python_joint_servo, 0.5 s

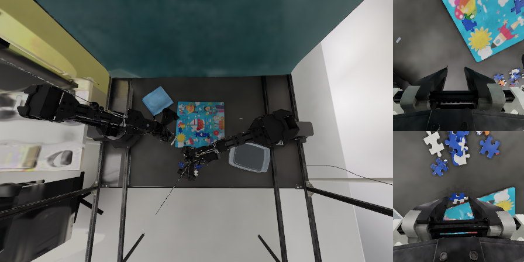R joints 18 34 -10 0 67 -49, -145 9 43, 0 0 -100, 39 92 0, 41. L joints -7 -6 40 0 55 -64, -38 179 79, -1 -2 -100, -55 -83 2, 35. Camera -156 -10 807, 20 2 -98, 0 -100 -2
right.servo_j([0.313, 0.599, -0.176, -0.002, 1.161, -0.860])
right.gripper.move(0.041)
left.servo_j([-0.127, -0.097, 0.699, 0.006, 0.955, -1.110])
left.gripper.move(0.035)

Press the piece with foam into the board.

right.servo_j([0.076, 0.370, 0.239, -0.011, 0.972, -1.443])
right.gripper.move(0.030)
left.servo_j([-0.401, -0.006, 0.585, 0.005, 1.015, -0.740])
